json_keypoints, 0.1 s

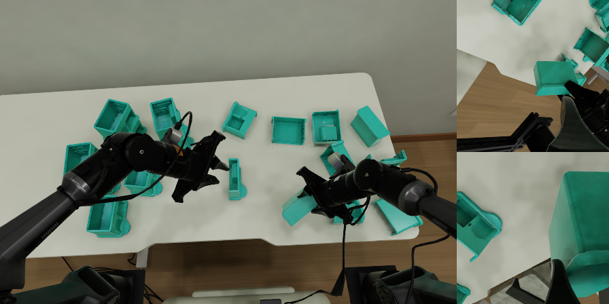R 198 -169 145, 3 38 -92, -69 -66 -30, 43. L 231 51 279, 10 -59 -80, 64 -58 51, 29. Camera 25 8 852, 40 3 -91, -1 -100 -4
{"right": {"points": [194.4, -214.8, 256.3, 219.4, -148.2, 154.7, 176.3, -189.7, 136.2]}, "left": {"points": [218.7, 121.7, 374.9, 246.4, 36.6, 291.2, 214.8, 65.1, 266.3]}}

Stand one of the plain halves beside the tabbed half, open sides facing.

{"right": {"points": [174.9, -196.5, 277.9, 204.8, -147.9, 171.9, 198.8, -165.3, 164.1]}, "left": {"points": [198.6, 162.4, 402.5, 235.2, 58.7, 348.2, 196.5, 72.7, 318.9]}}
